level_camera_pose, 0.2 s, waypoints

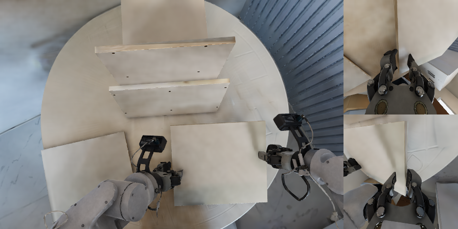R 257 798 -5, -47 87 16, 88 46 9, 26. L 0 811 -59, 47 87 16, 88 -46 -5, 27. Camera 896, -1 99 14, 100 1 0
R564699249453587516588546509026 L500703235547587516588454495027

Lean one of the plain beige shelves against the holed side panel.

R555695250448583521585548519022 L499698235548584526588452493022
